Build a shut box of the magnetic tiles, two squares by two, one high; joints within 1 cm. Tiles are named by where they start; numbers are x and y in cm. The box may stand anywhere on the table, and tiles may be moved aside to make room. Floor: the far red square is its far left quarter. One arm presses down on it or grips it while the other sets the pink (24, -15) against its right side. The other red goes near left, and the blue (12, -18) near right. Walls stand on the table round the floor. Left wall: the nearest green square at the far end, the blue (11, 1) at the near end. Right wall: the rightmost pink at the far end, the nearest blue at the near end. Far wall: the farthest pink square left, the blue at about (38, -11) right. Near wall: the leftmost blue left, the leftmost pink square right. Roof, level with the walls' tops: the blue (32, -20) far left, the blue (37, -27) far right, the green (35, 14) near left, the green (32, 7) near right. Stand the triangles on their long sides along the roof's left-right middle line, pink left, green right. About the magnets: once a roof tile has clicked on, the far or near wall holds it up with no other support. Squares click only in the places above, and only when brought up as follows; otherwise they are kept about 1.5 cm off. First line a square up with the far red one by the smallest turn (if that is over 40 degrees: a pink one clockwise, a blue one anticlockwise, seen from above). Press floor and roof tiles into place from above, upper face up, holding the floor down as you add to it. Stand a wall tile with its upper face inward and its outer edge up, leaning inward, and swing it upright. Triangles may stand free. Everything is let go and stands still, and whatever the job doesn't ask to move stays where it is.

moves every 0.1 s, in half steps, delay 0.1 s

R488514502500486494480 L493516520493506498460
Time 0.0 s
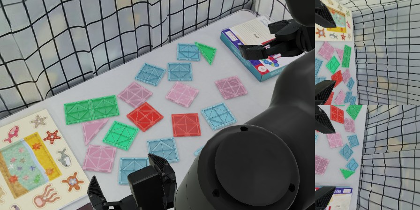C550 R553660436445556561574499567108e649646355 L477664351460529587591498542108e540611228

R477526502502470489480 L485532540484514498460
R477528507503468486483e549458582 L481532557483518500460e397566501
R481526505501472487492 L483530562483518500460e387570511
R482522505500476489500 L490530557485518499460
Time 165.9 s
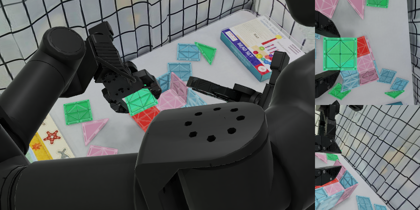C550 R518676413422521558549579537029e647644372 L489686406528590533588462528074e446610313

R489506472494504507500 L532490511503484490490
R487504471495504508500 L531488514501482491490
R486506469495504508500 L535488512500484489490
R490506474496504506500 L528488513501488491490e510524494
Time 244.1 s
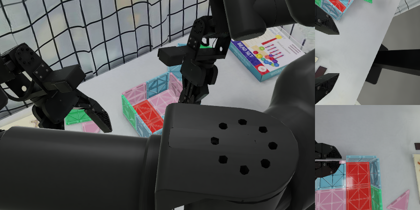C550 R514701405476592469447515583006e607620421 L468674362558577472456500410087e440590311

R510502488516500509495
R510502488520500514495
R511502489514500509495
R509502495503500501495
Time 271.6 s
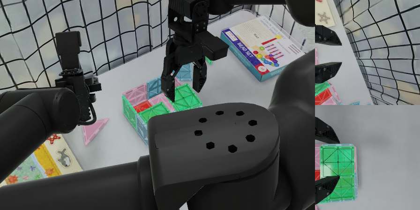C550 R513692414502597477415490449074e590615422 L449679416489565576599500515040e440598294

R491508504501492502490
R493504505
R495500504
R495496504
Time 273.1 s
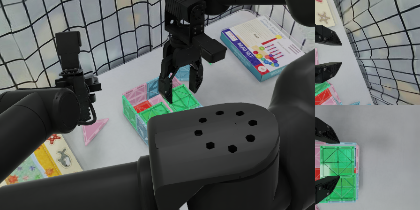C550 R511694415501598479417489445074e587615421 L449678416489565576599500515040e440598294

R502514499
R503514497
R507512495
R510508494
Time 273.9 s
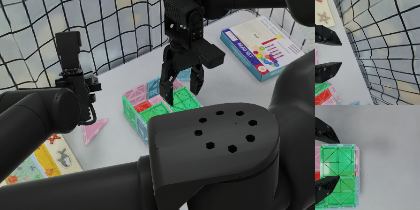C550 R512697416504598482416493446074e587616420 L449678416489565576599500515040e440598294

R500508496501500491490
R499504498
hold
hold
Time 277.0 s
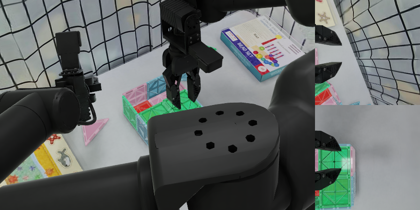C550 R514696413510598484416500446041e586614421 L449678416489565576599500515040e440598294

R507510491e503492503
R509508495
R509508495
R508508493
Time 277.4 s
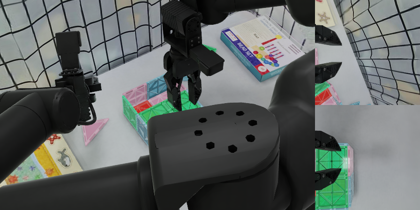C550 R514697411510598484416500446041e587613422 L449678416489564576599500515040e440598294

R508510493
R509512490
R509514490
R500500500500500500500
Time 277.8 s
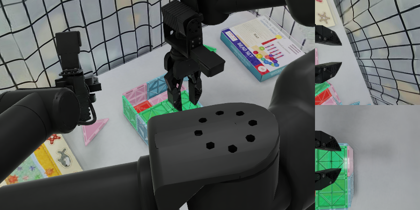C550 R514697411510598484416500446041e587613422 L449678416489564576599500515040e440598294

hold
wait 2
R502486499498508501500
R500470500495516504500
R500470504491526505500
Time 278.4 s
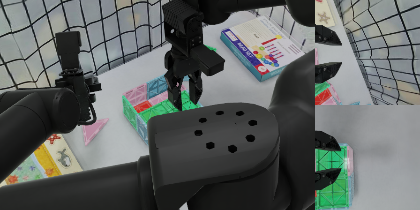C550 R515696411509598484415500448041e588613422 L449678416489564576599500515040e440598294

R500478511490534506500
R502488516490536506540
R501490519490536508540
R501494519490536508538
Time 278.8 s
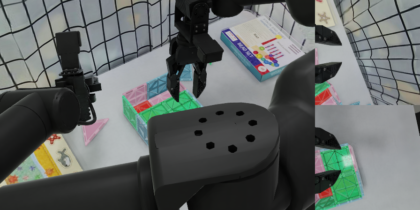C550 R514691414499597476404492472058e598613424 L449678416489564576599500515040e440598294

R503496518488536507520
R503498520488538507509
R502498521490538506500
R502500521490536506500
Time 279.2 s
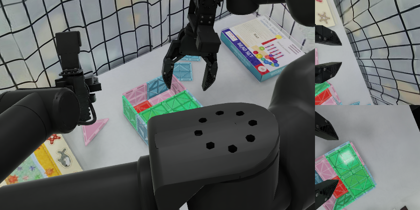C550 R514690419487595470401486499088e607614424 L449678416489564576599500515040e440598294

R501500519488536509500
R502502521490536508500
R503502520490536506500
R501502519488536507500
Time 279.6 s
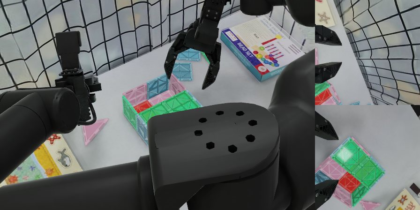C550 R513690424473591469405481526088e614615423 L449678416489564576599500515040e440598294

R502502523488536507500
R504502522490536506500
R502502521490536506500
R501502519490536506500
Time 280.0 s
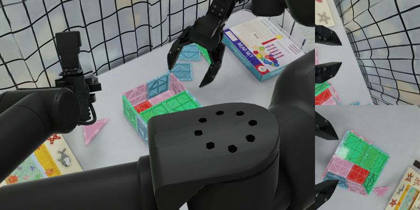C550 R513690429461587471417480551088e621617421 L449678416489564576599500515040e440598294

R502502521490536506500
R503500520490536506500
R503500520488536507500
R503502520488536507500
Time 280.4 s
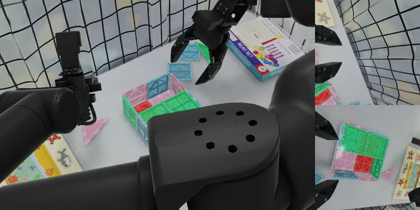C550 R513690433449583476434481573088e626618419 L449678416489564576599500515040e440598294

R502502521490536506500
R502502521490536506500
R501500519490536508500
R503502520490536506500
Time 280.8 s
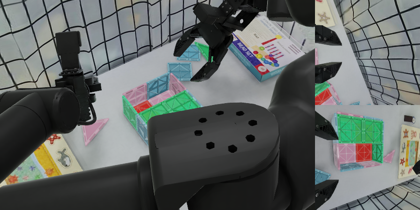C550 R513690438441579484454484587088e629620417 L449678416489564576599500515040e440598294

R503502520488536507500
R500500522490536506500e508530476
R501502519490536506500e505534474
R498500516488536509500
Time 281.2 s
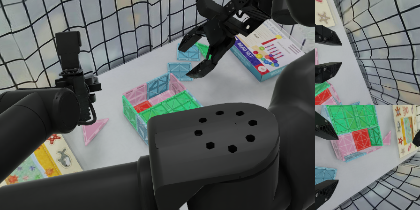C550 R513690444434575497483489598088e632625413 L449678416489564576599500515040e440598294

R501502519488536509500
R499500520488536509500
R501502519488536507500
R499502520491536504500
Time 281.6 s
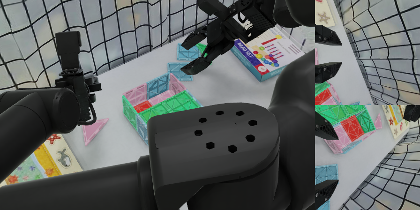C550 R513691449431571509510497599088e631631408 L449678416489564576599500515040e440598294

R500500522494538502500
R496498519496538501500
R498500518496536501500
R498500518496536501500
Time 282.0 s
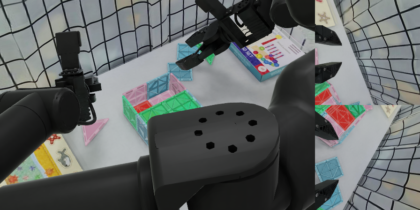C550 R513691454435572526537500593088e626638402 L449678416489564576599500515040e440598294

R499502520496538500500
R496504519496538500500
R497506520496538501500
R499508520496538500500
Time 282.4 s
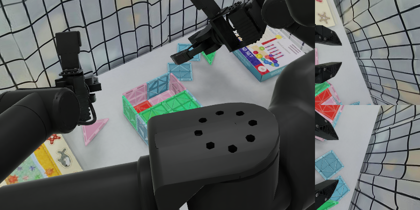C550 R513691459445572542561500579088e616646395 L449678416489564576599500515040e440598294

R500510517496538500500
R498508516496538501500
R501512519496540500500
R500514517496540500500e453504484
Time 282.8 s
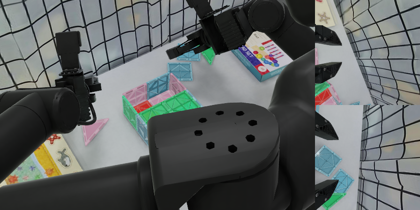C550 R514693464459573554580501559088e604651386 L449678416489564576599500515040e440598294

R498514518496538501500e461498494
R499516520497536499500
R496518512497538499500
R495518510497538499500
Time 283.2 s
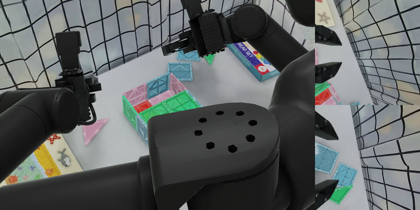C550 R514696468474575561593501538088e595652383 L449678416489564576599500515040e440598294

R496522506496538500500e468488510
R497522503497536499500e477484524
R500522504499536498500
R496522501499520498500
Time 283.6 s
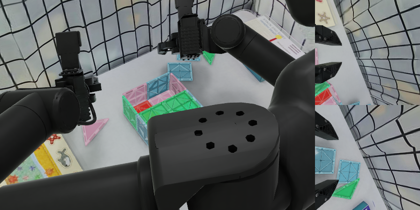C550 R515701470495576565600501506088e587650383 L449678416489564576599500515040e440598294

R493518498
R498514501e514494525
R501514502e518492530
R502512506
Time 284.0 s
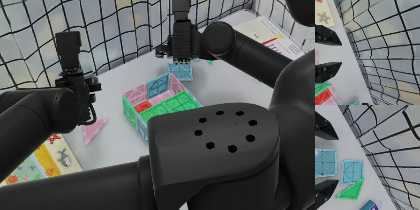C550 R514705469499577564600501501088e586649386 L449678416489564576599500515040e440598294

R499512503
R498510501
R500504500e509494518
Re509494518
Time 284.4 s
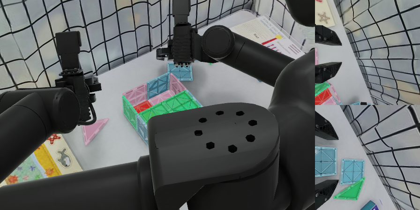C550 R514707470499577564600500501088e587648388 L449678416489564576599500515040e440598294

R502496506
hold
hold
hold
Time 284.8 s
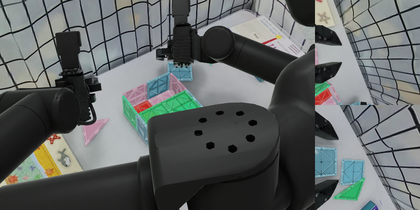C550 R514707469499576565600500501088e588648389 L449678416489564576599500515040e440598294

hold
R501516502
R501528502
R501530497
R499524496e503492514
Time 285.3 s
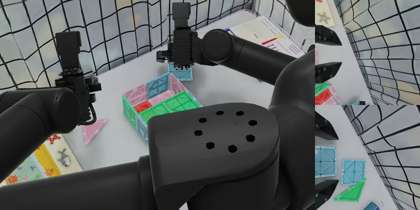C550 R514710470499576565600500501088e588647390 L449678416489564576599500515040e440598294

R499514498e506490521
R501508504
R499510503
R499514498
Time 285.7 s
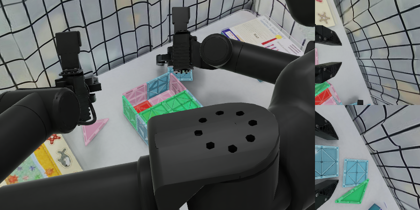C550 R514713470499576564600500501088e589646392 L449678416489564576599500515040e440598294

R499514498
R497514499e499492515
R499512498e503490520
R501502504
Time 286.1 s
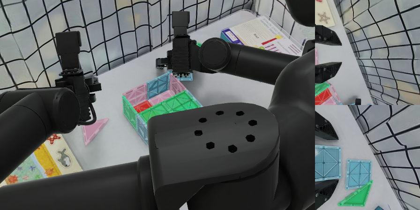C550 R514716469499577564600501501088e588646393 L449678416489564576599500515040e440598294

hold
R500500500500500500478
R500500500500500500478
R500500500500500500482
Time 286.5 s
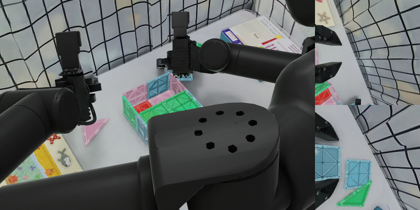C550 R514716470499576565600501501079e589645394 L449678416489564576599500515040e440598294

R502502499500500500493
R502502499500500500493
R502502499500500500493
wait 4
R500476500
R500450500
R493414498499492498490
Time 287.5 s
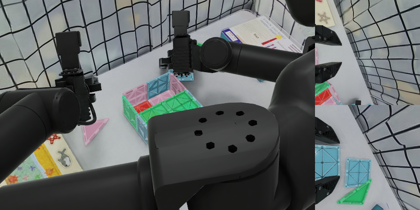C550 R515714469500577564600500501074e590645395 L449678416489564576599500515040e440598294

R488396496497484497490
R471394479497478499490
R457404461499474498490
R449438445497476497490
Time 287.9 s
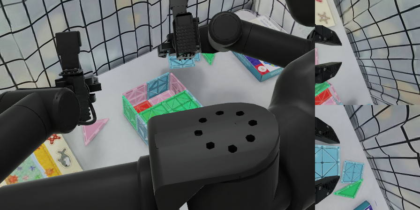C550 R512697464495579561599496513074e594643399 L449678416489564576599500515040e440598294

R451464446499480496490e485488512
R450478442499480498490e484490508
R452482443499480498490
R452486443497480497490
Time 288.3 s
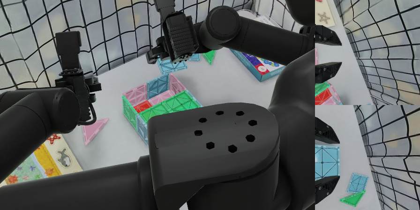C550 R504692452489581558596494527074e591642400 L449678416489564576599500515040e440598294

R450486442497480497490
R450484442497482497490
R452486441497482497490
R452488443499482496490e472482511
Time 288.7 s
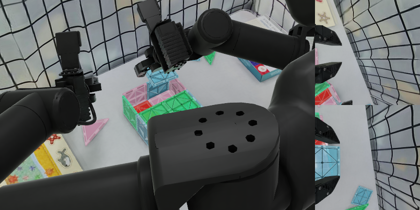C550 R495691440484583553591492540074e587641399 L449678416489564576599500515040e440598294

R470492467499488498490e484478521
R476490477502490499490
R476492477501490497490
R473494468499490498490
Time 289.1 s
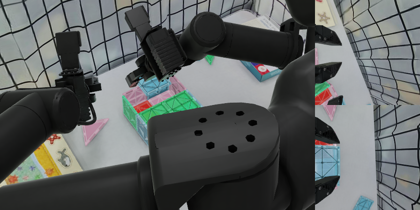C550 R489690432481584551587491548074e583639401 L449678416489564576599500515040e440598294

R475494475499492498490e484480515
R482496481499494498490e489476521
R486496497
R492504501503496501490
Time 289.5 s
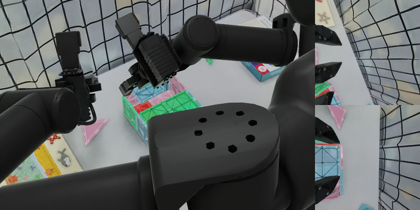C550 R486691426480585548584490553074e580636402 L449678416489564576599500515040e440598294

R493508498
R495508498500498500490e498484516
R494510496e496480519
R494504507504496499490
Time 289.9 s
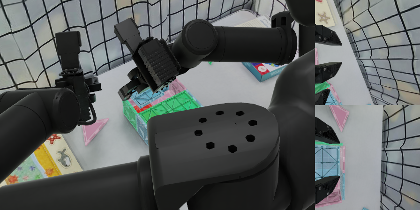C550 R485693425479586547583491554074e580635403 L449678416489564576599500515040e440598294

R495500504
R497496503
R495494504
R495494504
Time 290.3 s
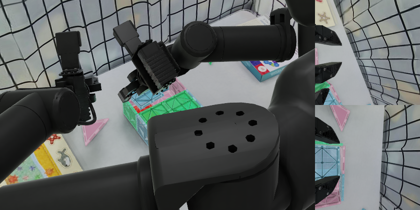C550 R485695425479585547583490555074e580634404 L449678416489564576599500515040e440598294

R495494504
R496494501
R498496501
hold
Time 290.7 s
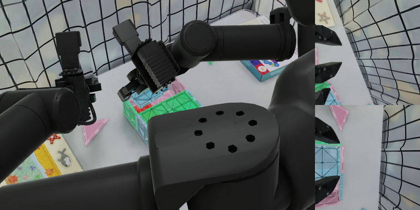C550 R484694425479585548583490555074e580633404 L449678416489564576599500515040e440598294

hold
R499508503
R500516504498500501490
R501518504
R503516503
R504516500e498488511
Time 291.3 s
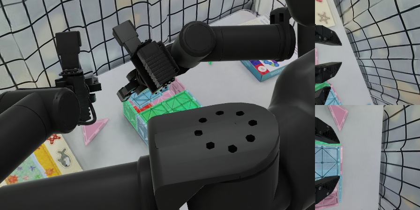C550 R484696426478585547582490556074e579633405 L449678416489564576599500515040e440598294

R499512498e494482513
R496504506
R496506506497502503490
R496508501493504509490
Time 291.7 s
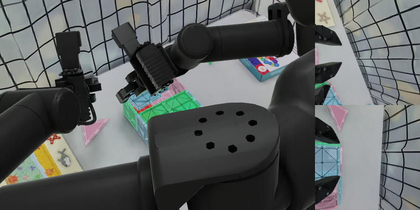C550 R483697426478585547582491556074e579631406 L449678416489564576599500515040e440598294

R501510502492504512490
R503510501492504512490e523498515
R504508500497502508490e516494513
R504506500
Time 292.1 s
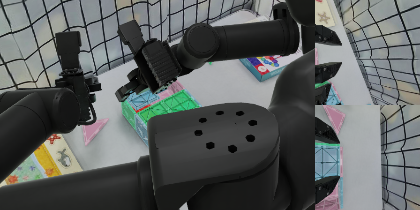C550 R482698426472586543584500554074e582632407 L449678416489564576599500515040e440598294

R506506500
R504506500
R504506500
R504506500
R504504500
R504504500
R504504500
R504504499
R504504499502500499514
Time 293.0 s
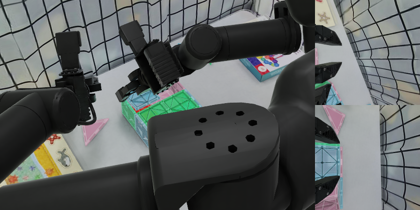C550 R482698426471585544584501554074e583631408 L449678416489564576599500515040e440598294

R504504499502500499511
R504504499500500500508
R499500496
R499498496
